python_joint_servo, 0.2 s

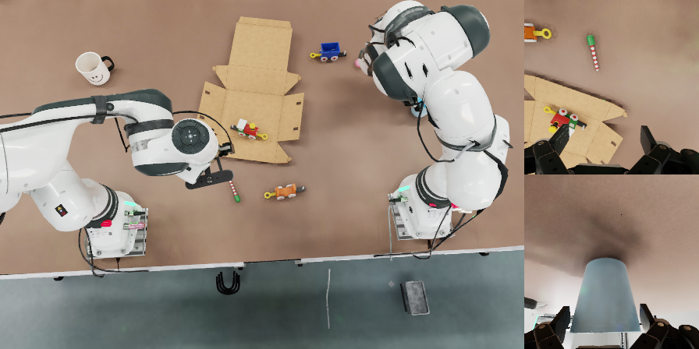R joints 63 40 -53 -133 1 114 -40, 329 -601 62, -57 -55 -61, 70 -72 0, 87. L joints -55 -27 -28 -156 4 131 88, 108 165 220, 26 5 -96, -16 99 1, 89. Camera -255 16 1139, 31 0 -95, -6 -100 -1
right.servo_j([1.106, 0.697, -0.927, -2.325, 0.020, 1.992, -0.694])
right.gripper.move(0.087)
left.servo_j([-0.967, -0.476, -0.489, -2.716, 0.062, 2.283, 1.530])
left.gripper.move(0.089)

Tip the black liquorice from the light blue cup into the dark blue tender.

right.servo_j([1.093, 0.705, -0.915, -2.331, 0.022, 2.014, -0.699])
right.gripper.move(0.088)
